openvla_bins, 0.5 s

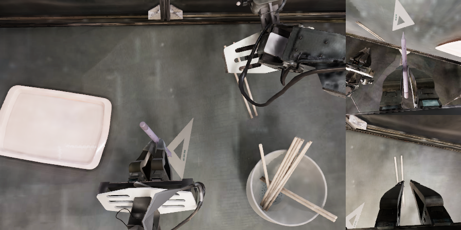R 155 -111 680, -6 -12 99, 98 -22 3, 10. L -26 52 607, 13 -68 73, -95 12 28, 8. Camera 703, 0 -29 -96

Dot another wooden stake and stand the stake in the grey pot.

124 122 158 122 128 126 38 128 128 128 128 128 128 0
